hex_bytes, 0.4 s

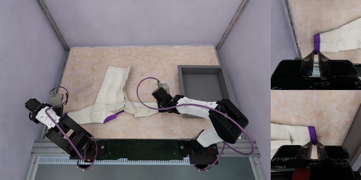R 134 926 404, -7 85 53, 99 0 14, 13. L -458 895 327, -6 89 45, 100 8 -2, 12. Camera 947, -3 87 50, 100 3 0

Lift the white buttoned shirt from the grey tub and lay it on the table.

8298047C5800800800FFF800800800800800800FFF
